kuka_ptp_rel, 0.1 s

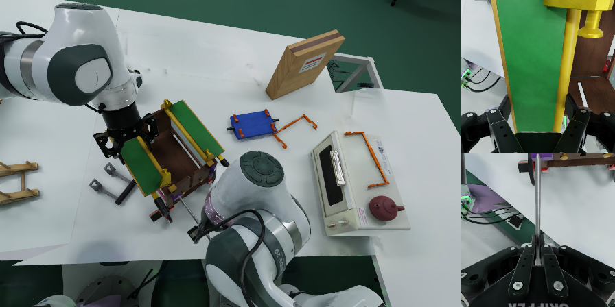R joints 25 -28 19 -138 23 111 -2, 236 -42 222, -13 17 -98, 60 -77 -21, 7. L joints -25 -2 0 -105 -16 88 -55, 417 143 270, -34 -16 -93, 56 -82 -7, 72. Camera 150 11 868, 43 -18 -89, -2 -98 19

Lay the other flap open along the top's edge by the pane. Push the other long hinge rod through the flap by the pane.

R: GRIP(0.1)
L: PTP_REL {A1 0.00, A2 -0.06, A3 -0.01, A4 -0.42, A5 0.00, A6 0.40, A7 -0.02}
L: GRIP(31.8)
